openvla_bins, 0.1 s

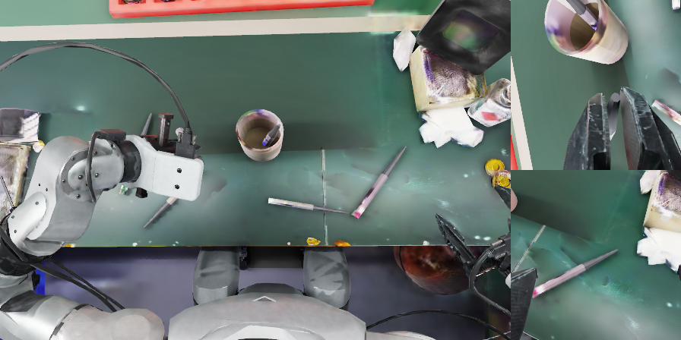R 287 48 496, -31 -66 68, 91 -41 1, 82. L -86 -25 526, 58 -12 80, -18 94 28, 7. Camera 701, -4 -11 -99

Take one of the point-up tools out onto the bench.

128 128 128 128 128 128 255 127 128 130 131 126 131 10
